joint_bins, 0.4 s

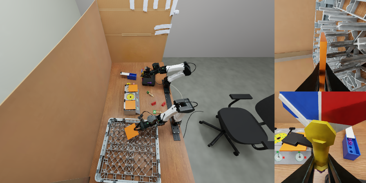R joints -10 46 26 -2 -12 -5, 309 -270 208, 92 4 -38, 4 -100 -1, 23. L joints 10 89 25 45 -5 87, 395 338 139, 91 27 -32, -30 -12 -95, 8. Camera 379 622 1060, 0 -61 -79, -100 0 0

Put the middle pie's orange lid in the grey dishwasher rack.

82 122 113 127 94 109 0 128 128 128 128 128 128 84
